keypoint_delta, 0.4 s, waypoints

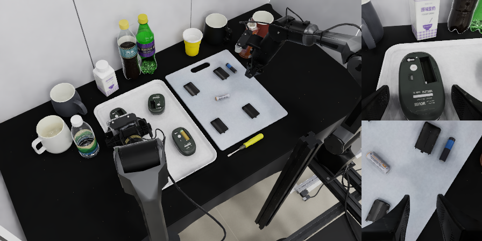R 233 854 789, -23 96 16, 49 -3 87, 35. L -187 926 614, -38 48 79, 90 0 43, 82. Camera 952, 0 83 56, 100 0 0

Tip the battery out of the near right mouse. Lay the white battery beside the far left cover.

R478510495513503472488503492 L534468486488474513486483498
